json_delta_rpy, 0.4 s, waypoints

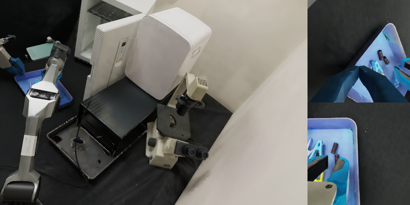R 402 163 53, 11 42 -90, 98 -21 2, 23. L 329 276 47, 46 -37 -81, 53 -61 59, 0. Camera -109 -565 900, 71 23 -67, 57 -75 35

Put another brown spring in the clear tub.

{"right": {"position": {"x": 3.2, "y": 3.9, "z": -34.7}, "rotation": {"roll": -1.2, "pitch": 1.0, "yaw": -1.8}}, "left": {"position": {"x": -1.6, "y": 2.0, "z": -2.9}, "rotation": {"roll": 0.9, "pitch": 0.4, "yaw": 0.1}}}
